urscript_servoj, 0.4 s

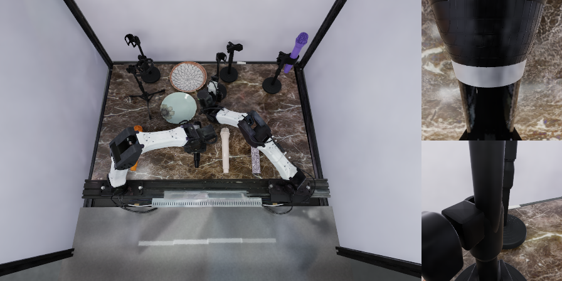R joints 49 155 113 25 64 15, 544 -61 76, 94 -33 -13, -33 -94 1, 16. L joints -64 118 86 -52 -7 -65, 191 44 36, 14 -4 -99, -1 -100 4, 33. Camera -144 -14 1034, 35 -1 -94, -1 -100 1
servoj([0.8561, 2.6996, 1.9742, 0.4315, 1.1110, 0.2568]) # right
rq_move(211) # right
servoj([-1.1222, 2.0597, 1.4934, -0.9139, -0.1185, -1.1292]) # left
rq_move(165) # left

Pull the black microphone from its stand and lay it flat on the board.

servoj([0.8566, 2.7049, 1.9755, 0.4370, 1.1071, 0.2523]) # right
rq_move(255) # right
servoj([-1.1213, 2.1062, 1.4829, -0.9241, -0.1132, -1.1300]) # left
rq_move(255) # left
